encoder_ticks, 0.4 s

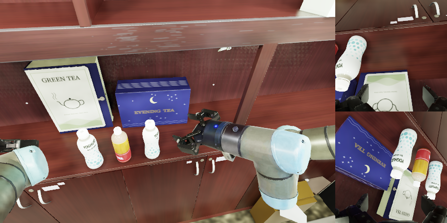R joints 133 -75 119 -199 -99 -15, 433 122 290, 76 49 -42, -63 71 -31, 87. L joints 109 -95 127 -161 -108 21, 486 625 251, 66 -8 -75, 12 99 0, 88. Camera 49 247 688, 75 -15 -64, -19 -98 1
3557,1192,3400,-213,920,1875,87,3292,969,3489,219,822,2287,88

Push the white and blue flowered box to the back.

done
